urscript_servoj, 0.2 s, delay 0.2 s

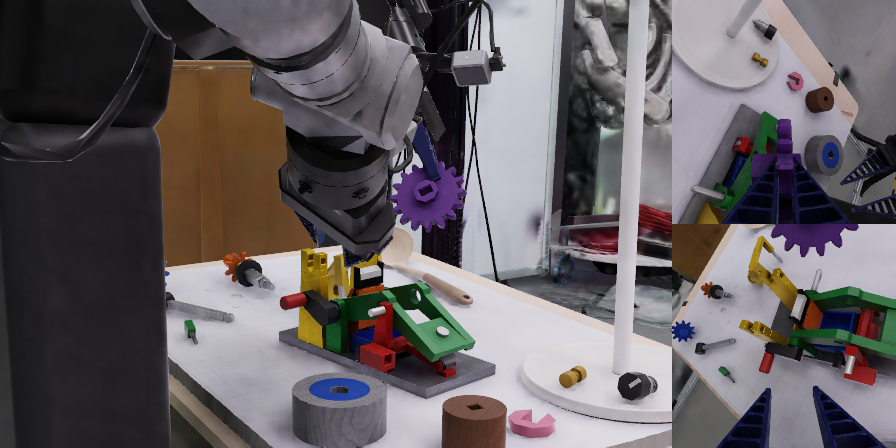R joints 9 -54 42 -128 -41 24 -75, 202 -54 153, 40 70 -59, 51 -70 -49, 35. L joints -46 42 -43 -87 93 61 98, 361 -1 209, -3 -73 -68, -63 -51 58, 11. Camera -261 -909 385, 47 86 -21, 88 -48 0
servoj([0.1556, -0.9409, 0.7415, -2.2265, -0.7128, 0.4234, -1.3044]) # right
rq_move(169) # right
servoj([-0.7956, 0.7328, -0.7560, -1.5271, 1.6222, 1.0686, 1.7154]) # left
rq_move(228) # left

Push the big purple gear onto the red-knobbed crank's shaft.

servoj([0.1921, -0.8093, 0.7170, -2.2303, -0.6265, 0.5546, -1.2265]) # right
rq_move(170) # right
servoj([-0.8221, 0.7559, -0.7633, -1.5187, 1.5906, 1.0866, 1.7790]) # left
rq_move(255) # left
